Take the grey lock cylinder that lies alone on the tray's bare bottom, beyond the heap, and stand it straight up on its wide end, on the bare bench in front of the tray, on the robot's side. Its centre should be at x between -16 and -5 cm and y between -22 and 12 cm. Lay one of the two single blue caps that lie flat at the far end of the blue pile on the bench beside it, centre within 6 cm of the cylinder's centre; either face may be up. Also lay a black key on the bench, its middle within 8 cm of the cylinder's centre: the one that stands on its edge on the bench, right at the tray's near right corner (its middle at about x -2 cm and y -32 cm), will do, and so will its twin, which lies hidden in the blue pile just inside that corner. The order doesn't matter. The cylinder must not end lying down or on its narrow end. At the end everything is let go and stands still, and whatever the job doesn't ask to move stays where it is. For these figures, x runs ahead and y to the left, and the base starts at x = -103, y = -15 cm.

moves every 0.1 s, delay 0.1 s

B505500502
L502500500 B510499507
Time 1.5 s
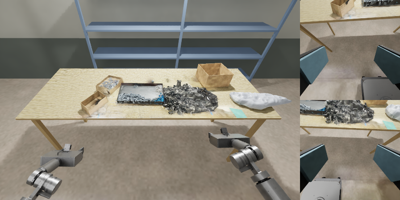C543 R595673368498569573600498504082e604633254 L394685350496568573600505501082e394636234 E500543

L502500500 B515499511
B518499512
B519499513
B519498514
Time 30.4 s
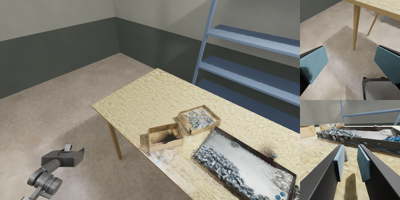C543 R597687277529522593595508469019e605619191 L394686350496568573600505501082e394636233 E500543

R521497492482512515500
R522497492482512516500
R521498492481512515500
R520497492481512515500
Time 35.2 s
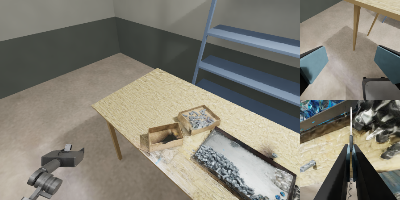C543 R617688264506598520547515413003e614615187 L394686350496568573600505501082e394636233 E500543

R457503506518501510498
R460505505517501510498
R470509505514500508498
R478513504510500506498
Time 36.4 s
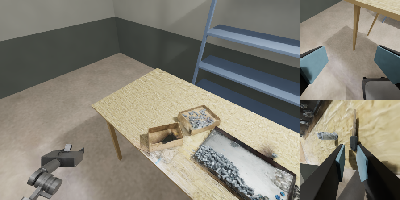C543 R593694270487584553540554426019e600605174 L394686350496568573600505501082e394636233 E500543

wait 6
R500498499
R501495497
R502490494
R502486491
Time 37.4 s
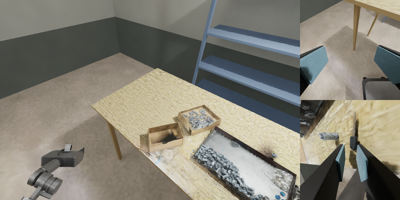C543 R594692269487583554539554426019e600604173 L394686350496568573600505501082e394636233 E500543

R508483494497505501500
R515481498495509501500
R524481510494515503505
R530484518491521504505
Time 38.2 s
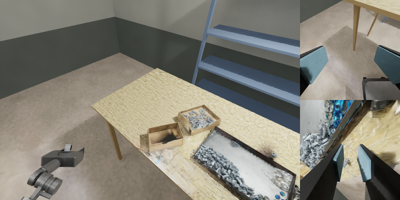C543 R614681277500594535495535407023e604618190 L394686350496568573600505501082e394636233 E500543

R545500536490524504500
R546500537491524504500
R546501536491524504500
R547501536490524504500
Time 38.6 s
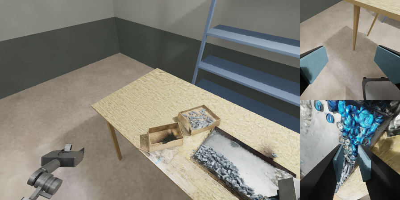C543 R633682291504598518460518410023e615630220 L394686350496568573600505501082e394636233 E500543

R543502532490523504500
R541503529492521504500
R532509519494515503500
R524512511496511502500
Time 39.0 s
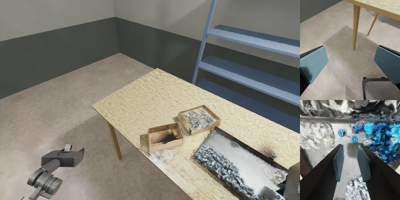C543 R650684303502600503433504426023e624630245 L394686350496568573600505501082e394636233 E500543

R514515501497506501500
R508515496
R504511495
R502507497
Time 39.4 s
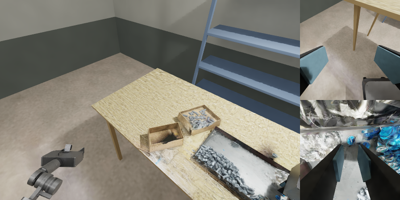C543 R656690304501600500427500432023e627628249 L394686350496568573600505501082e394636233 E500543

R501503499
hold
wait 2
R501502499500499500500
R501502499
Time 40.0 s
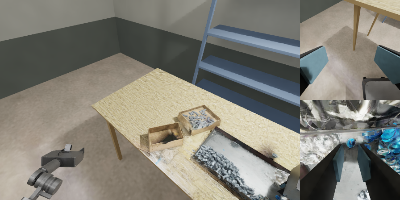C543 R656691304501600500427500431023e627628249 L394686350496568573600505501082e394636233 E500543

R501502498500498500500
R501502498
R501502498500498500500
R501502498500497500500
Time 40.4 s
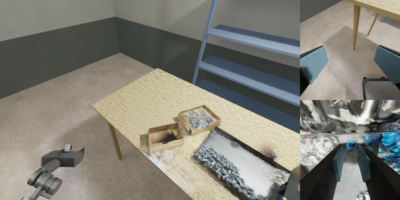C543 R657692303501600500429500430023e627628248 L394686350496568573600505501082e394636233 E500543

R501502498
R501502498500498500500
R501502498
R501503498500498500500
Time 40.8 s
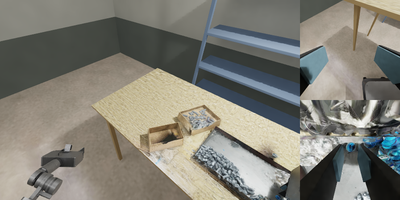C543 R657693302501600500431501427023e627628247 L394686350496568573600505501082e394636233 E500543

R501503499
R501501499
R501501499500499500500
R501503499500498500500
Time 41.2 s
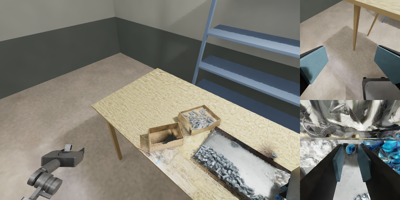C543 R658693302501600500433501426023e628628247 L394686350496568573600505501082e394636233 E500543

R501503499
R501503499500499500500
R500502499
R500502499
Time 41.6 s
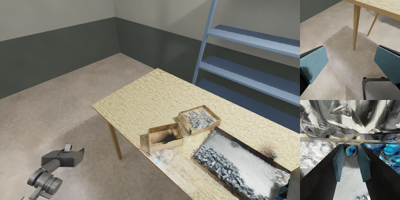C543 R658694301501600500434501425023e628628246 L394686350496568573600505501082e394636233 E500543

R500503500
R500502500
R500501500
R500502500
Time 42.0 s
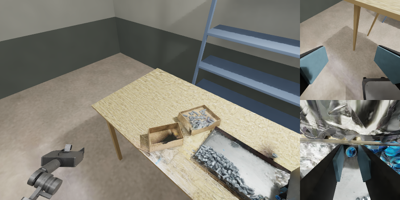C543 R658695301501600500434501425023e628628246 L394686350496568573600505501082e394636233 E500543

R500502500
R500502499
R500502500
R500502500
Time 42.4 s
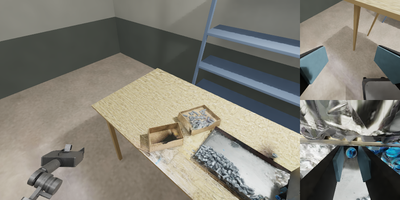C543 R658696301501600500434501425023e628628246 L394686350496568573600505501082e394636233 E500543

R500502500
R500502500
R500502500
R500502500
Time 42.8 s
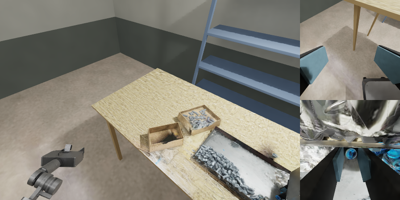C543 R658696301501600500434501425023e628628246 L394686350496568573600505501082e394636233 E500543

R500500500
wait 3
R500500500500500500476
R500500500500500500476
R500500500500500500484
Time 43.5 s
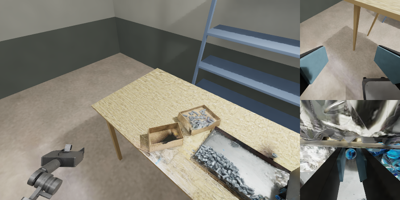C543 R658696301501600500434500425017e628628246 L394686350496568573600505501082e394636233 E500543

R500500500500500500484
R500500500500500500484
R499497500
R499494501
R498486501
R496479502
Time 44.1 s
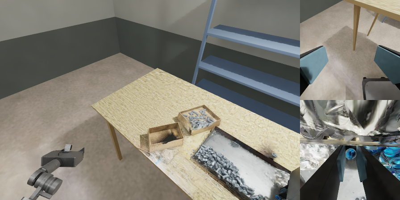C543 R658694301501600500434500425017e628628246 L394686350496568573600505501082e394636233 E500543

R485477500
R475476498
R460483495
R450489494
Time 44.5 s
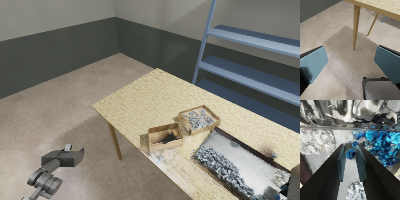C543 R650684300501600500434501425017e625629245 L394686350496568573600505501082e394636233 E500543

R443496495
R440499496
R439501496
R438503497
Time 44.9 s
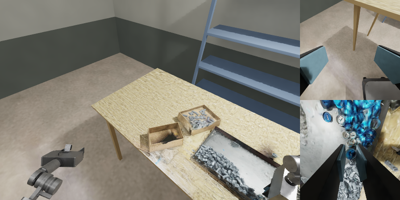C543 R626682298501600500434501425017e610634242 L394686350496568573600505501082e394636233 E500543

R438503497e454505495
R438502497e455503494
R442505496
R448507495
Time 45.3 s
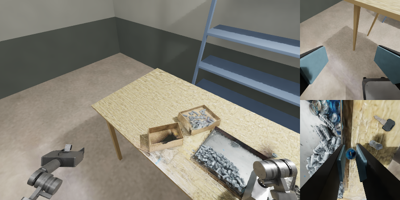C543 R601683296501600500434501425017e594636239 L394686350496568573600505501082e394636233 E500543

R463514492
R475520490e498499482
R488523490e510500483
R497523491
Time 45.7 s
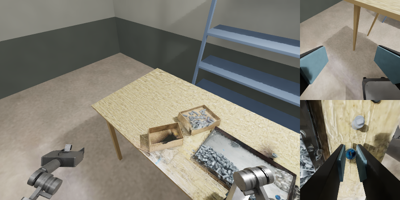C543 R586689293500600501434501425017e587635233 L394686350496568573600505501082e394636233 E500543

R500518493
R499513495
R500507498e512500498
R500504499e515501500
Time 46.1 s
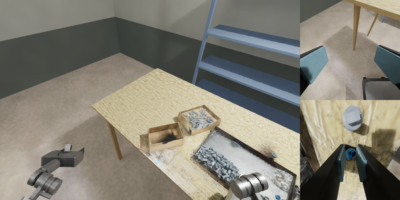C543 R586696291500600500434500425017e589635229 L394686350496568573600505501082e394636233 E500543

R502502500
hold
hold
hold
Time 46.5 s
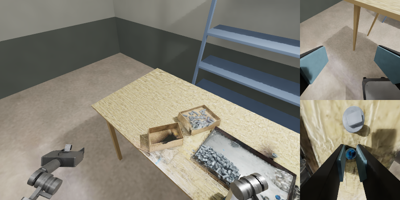C543 R586696291500600500434501425017e592635229 L394686350496568573600505501082e394636233 E500543

R500500500500500500514
R500500500500500500513
R500500500500500500509
hold
hold
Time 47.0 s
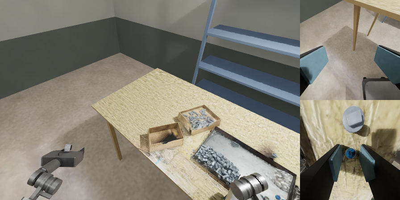C543 R586696291500600500434501425029e592635229 L394686350496568573600505501082e394636233 E500543

hold
R500497500
R500494500
R500485500
R500478500
R502469499e506501509
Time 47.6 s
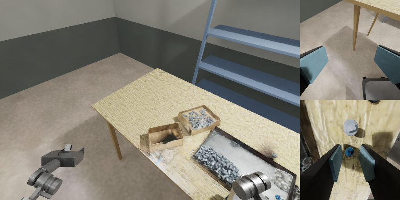C543 R586692290501600500434500425029e592635230 L394686350496568573600505501082e394636233 E500543

R504463498e507501512
R506464498501499500540
R505467497501500500540
R504477498501500500538
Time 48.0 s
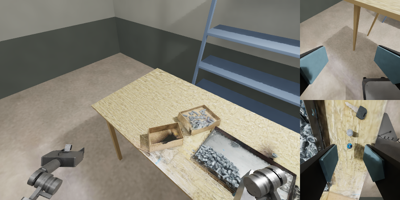C543 R588677289501600500434500425054e593635234 L394686350496568573600505501082e394636233 E500543

R502486500500500500519
R501494500500500500505
hold
hold
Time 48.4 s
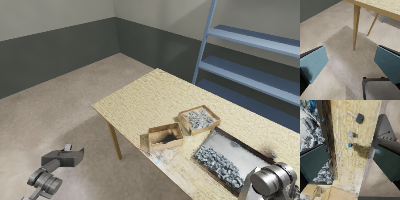C543 R589672289501600500434501425082e593635237 L394686350496568573600505501082e394636233 E500543

hold
hold
hold
hold
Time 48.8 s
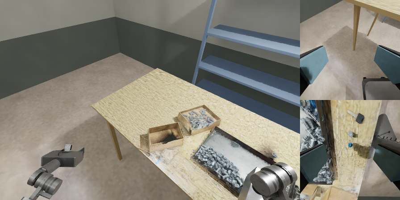C543 R589672289501600500434501425082e593635237 L394686350496568573600505501082e394636233 E500543

hold
hold
hold
hold
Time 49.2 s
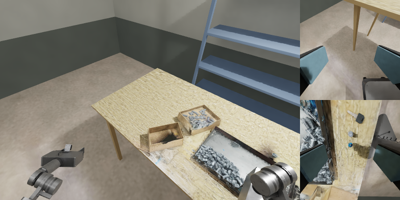C543 R589672289501600500434501425082e593635237 L394686350496568573600505501082e394636233 E500543

hold
hold
hold
hold
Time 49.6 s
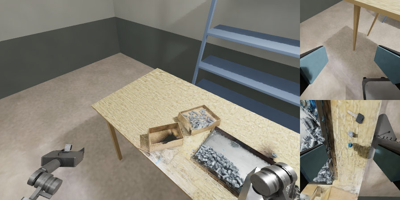C543 R589672289501600500434501425082e593635237 L394686350496568573600505501082e394636233 E500543

done
